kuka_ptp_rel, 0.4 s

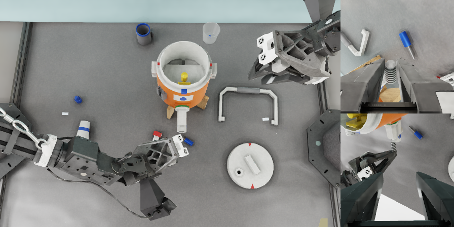R joints -23 -29 31 17 61 58, 88 -176 276, -5 56 -83, 0 -83 -56, 33. L joints -15 15 22 60 33 7, -25 -23 86, 33 -60 -73, -24 69 -68, 11. Camera -145 -12 810, 28 1 -96, 2 -100 0

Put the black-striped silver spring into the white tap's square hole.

R: GRIP(33.7)
L: PTP_REL {A1 2.11, A2 -0.19, A3 2.24, A4 7.86, A5 -4.51, A6 4.59}
L: GRIP(0.0)
